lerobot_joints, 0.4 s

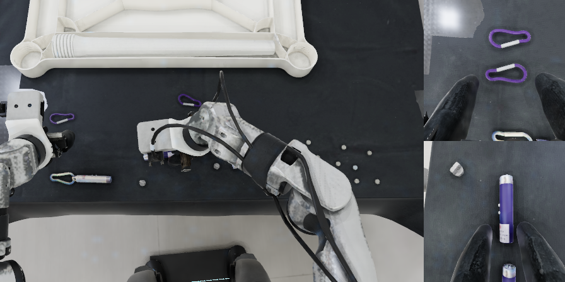R joints -86 -25 76 35 30 30 51, 320 29 22, -2 46 -89, 100 5 0, 22. L joints -53 47 -9 20 -61 71 15, 368 239 41, 48 -2 -88, -3 -100 0, 54. Camera 149 -8 719, 26 -5 -96, -11 -99 3
{"right_j1.pos": -86.3, "right_j2.pos": -24.6, "right_j3.pos": 75.5, "right_j4.pos": 35.3, "right_j5.pos": 29.7, "right_j6.pos": 29.9, "right_j7.pos": 51.0, "right_grip.pos": 28, "left_j1.pos": -52.7, "left_j2.pos": 47.2, "left_j3.pos": -8.5, "left_j4.pos": 20.2, "left_j5.pos": -61.0, "left_j6.pos": 71.4, "left_j7.pos": 14.7, "left_grip.pos": 69}

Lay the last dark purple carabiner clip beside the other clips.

{"right_j1.pos": -87.4, "right_j2.pos": -28.5, "right_j3.pos": 73.7, "right_j4.pos": 28.4, "right_j5.pos": 31.8, "right_j6.pos": 35.3, "right_j7.pos": 50.0, "right_grip.pos": 28, "left_j1.pos": -53.3, "left_j2.pos": 44.9, "left_j3.pos": -7.8, "left_j4.pos": 18.0, "left_j5.pos": -62.2, "left_j6.pos": 72.9, "left_j7.pos": 18.1, "left_grip.pos": 68}
